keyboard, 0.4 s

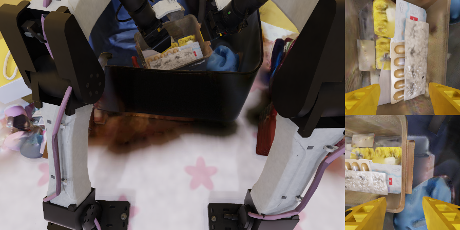R 118 372 461, -31 87 38, 88 11 47, 45. L -43 381 442, 37 92 11, 42 -5 -91, 61. Camera 530, -2 90 44, 100 2 0

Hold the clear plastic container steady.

R> f1 x1 L> x1
